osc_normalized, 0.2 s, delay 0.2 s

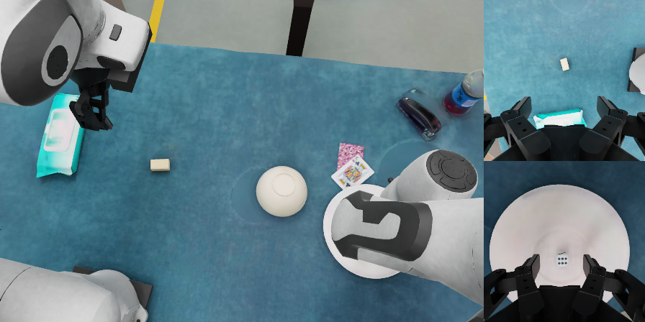R 283 -261 40, -8 0 -100, -61 79 5, 57. L 326 250 309, -2 0 -100, -100 -2 2, 85. Camera 81 -21 891, 31 8 -95, 24 -97 0

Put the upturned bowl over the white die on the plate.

[0.037, 0.189, 0.031, -0.010, -0.004, -0.066, -0.50, 0.000, 0.000, 0.000, 0.000, 0.000, 0.000, -1.00]
